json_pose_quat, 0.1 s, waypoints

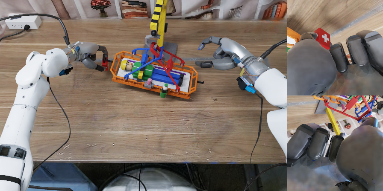R 565 -159 250, 20 75 -62, -96 26 0, 54, tips -40 -138 230, -35 -200 231, -10 -145 132, 11 -149 125, 27 -153 115. L 668 185 91, 1 -39 -92, 100 0 1, 36, tips -30 143 236, -30 189 236, -4 146 139, 19 148 135, 33 153 123. Camera 38 34 879, 52 -1 -86, -2 -100 0
{"right": {"position": [0.565, -0.159, 0.250], "rotation": [0.343, -0.546, 0.717, 0.264], "gripper": 0.054, "thumb": [-0.040, -0.138, 0.230], "index": [-0.035, -0.200, 0.231], "middle": [-0.010, -0.145, 0.132], "ring": [0.011, -0.149, 0.125], "little": [0.027, -0.153, 0.115]}, "left": {"position": [0.668, 0.185, 0.091], "rotation": [0.146, 0.695, 0.690, -0.137], "gripper": 0.036, "thumb": [-0.030, 0.143, 0.236], "index": [-0.030, 0.189, 0.236], "middle": [-0.004, 0.146, 0.139], "ring": [0.019, 0.148, 0.135], "little": [0.033, 0.153, 0.123]}}

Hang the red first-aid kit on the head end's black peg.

{"right": {"position": [0.566, -0.158, 0.249], "rotation": [0.346, -0.546, 0.716, 0.264], "gripper": 0.056, "index": [-0.035, -0.199, 0.231]}, "left": {"position": [0.664, 0.172, 0.088], "rotation": [0.145, 0.696, 0.689, -0.139], "gripper": 0.000}}
